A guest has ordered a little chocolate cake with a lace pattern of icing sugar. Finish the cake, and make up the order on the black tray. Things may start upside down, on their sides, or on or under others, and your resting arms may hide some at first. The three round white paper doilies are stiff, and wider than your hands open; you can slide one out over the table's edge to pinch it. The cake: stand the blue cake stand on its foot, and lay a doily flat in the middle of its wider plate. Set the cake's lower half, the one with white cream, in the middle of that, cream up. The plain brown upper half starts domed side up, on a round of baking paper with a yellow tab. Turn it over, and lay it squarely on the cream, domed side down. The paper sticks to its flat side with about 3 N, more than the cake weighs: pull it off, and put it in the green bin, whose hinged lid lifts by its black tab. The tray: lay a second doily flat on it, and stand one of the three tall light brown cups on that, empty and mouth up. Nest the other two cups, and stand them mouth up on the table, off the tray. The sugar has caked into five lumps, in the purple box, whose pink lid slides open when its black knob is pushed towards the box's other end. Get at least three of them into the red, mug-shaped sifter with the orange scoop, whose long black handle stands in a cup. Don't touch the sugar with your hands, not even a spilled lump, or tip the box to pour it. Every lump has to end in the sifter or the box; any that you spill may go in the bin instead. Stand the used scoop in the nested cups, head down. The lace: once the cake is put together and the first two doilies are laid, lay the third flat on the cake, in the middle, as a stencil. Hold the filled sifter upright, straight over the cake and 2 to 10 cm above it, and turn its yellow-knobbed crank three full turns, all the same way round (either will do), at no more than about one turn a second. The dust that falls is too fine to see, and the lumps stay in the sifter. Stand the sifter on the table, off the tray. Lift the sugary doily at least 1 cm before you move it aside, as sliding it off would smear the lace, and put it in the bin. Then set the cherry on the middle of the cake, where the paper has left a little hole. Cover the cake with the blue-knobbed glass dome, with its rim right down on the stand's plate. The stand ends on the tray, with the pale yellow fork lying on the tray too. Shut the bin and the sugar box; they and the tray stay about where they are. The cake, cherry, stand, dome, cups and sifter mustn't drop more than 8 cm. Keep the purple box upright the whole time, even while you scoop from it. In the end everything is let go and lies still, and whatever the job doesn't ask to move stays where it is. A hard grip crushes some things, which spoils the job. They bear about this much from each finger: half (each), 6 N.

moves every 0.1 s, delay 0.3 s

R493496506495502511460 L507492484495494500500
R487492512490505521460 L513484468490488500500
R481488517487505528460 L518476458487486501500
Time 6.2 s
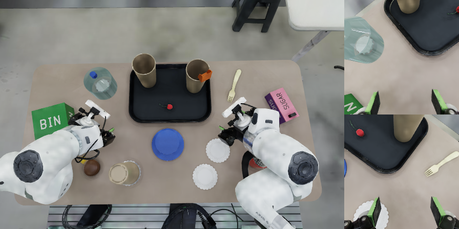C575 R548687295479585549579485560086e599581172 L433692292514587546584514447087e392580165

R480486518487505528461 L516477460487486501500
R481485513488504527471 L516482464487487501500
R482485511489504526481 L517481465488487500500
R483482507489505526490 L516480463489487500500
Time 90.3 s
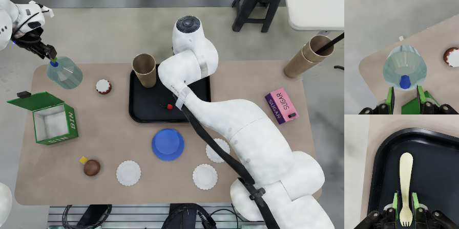C575 R508709348501600501531500405027e560633239 L383677351500600500594500465042e389606231

R510492461504472485500
R514490461503472485500
R513492460502472484500
R510495460503472484500
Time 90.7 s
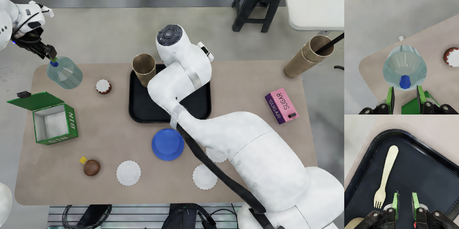C575 R512700330524597509568490428027e559613225 L383677351500600500594500465042e389606231

R511495460503472485500
R512495460503472485500
R512496461503472485500
R510498461503471485500
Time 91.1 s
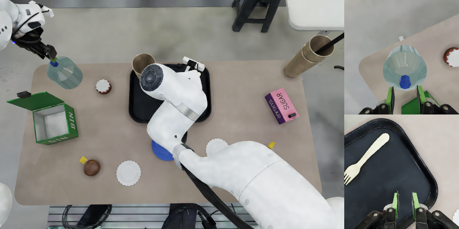C575 R516697313538589525588473461027e563599210 L383677351500600500594500465042e389606231

R511499460503471486500
R512499460503472486500
R511500461503472486500
R509503461503472485500
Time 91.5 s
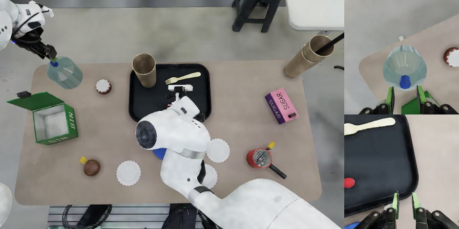C575 R520696297541579545589454499027e571589197 L383677351500600500594500465042e389606231

R509504461503471485500
R509505461503471486500
R509504462503472486500
R509506462503472486500
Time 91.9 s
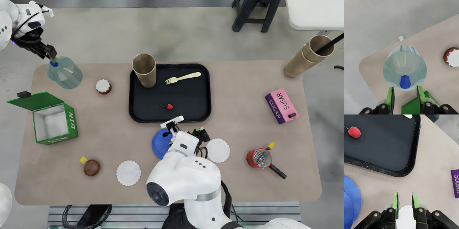C575 R523698282536569562572437528027e580584187 L383677351500600500594500465042e389606231

R508508462503472486500
R508509461502471486500
R509509462503471485500
R507509465503474487500
